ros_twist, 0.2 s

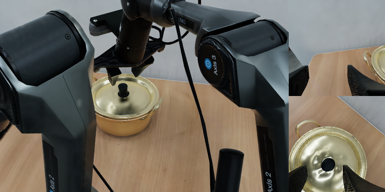R 368 164 136, 28 25 -92, 67 -75 0, 54. L 289 335 159, 94 15 -31, 9 -98 -20, 60. Camera -269 -5 590, 77 15 -62, 19 -98 0

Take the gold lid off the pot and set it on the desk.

right_twist: {linear: {x: 0.030, y: 0.023, z: -0.084}, angular: {x: 0.00, y: 0.00, z: 0.00}}
right_gripper: {position: 0.047}
left_twist: {linear: {x: 0.000, y: 0.000, z: 0.000}, angular: {x: 0.00, y: 0.00, z: 0.00}}
left_gripper: {position: 0.061}
